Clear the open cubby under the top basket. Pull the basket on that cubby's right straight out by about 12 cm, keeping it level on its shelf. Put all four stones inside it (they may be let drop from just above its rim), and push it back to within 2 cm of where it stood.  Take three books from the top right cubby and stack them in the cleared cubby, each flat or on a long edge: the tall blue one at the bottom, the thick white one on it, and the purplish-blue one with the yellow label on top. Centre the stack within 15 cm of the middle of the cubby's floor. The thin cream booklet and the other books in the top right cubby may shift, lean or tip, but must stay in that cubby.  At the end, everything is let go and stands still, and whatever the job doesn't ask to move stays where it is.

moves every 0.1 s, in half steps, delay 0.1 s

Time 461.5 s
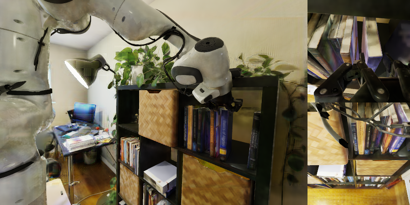C504 R581526389551562559576499435040e441446334

R509498505
R507500505
R505500503
hold
hold
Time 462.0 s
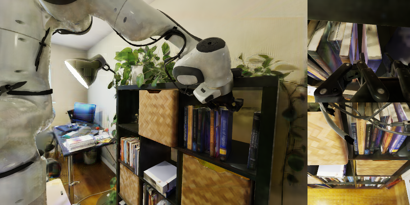C504 R582526389551562560577500436040e442446335

hold
hold
R497500500500500500460
R497500500500500500460
R497500500500500500462
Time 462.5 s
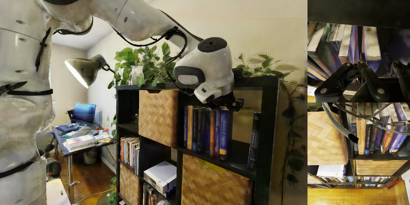C504 R582525389550562561577500436033e442446335

R497500500500500500472
R497500500500500500474
R497500500500500500474
R497500500500500500474
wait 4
R486490486
R476482473
R466482461
R460482453
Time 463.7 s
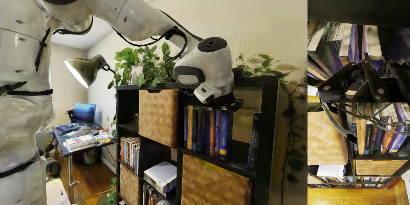C504 R582525389550562560577500436026e442446334

R458482454
R466482464
R469482471
R473482476
R474484477
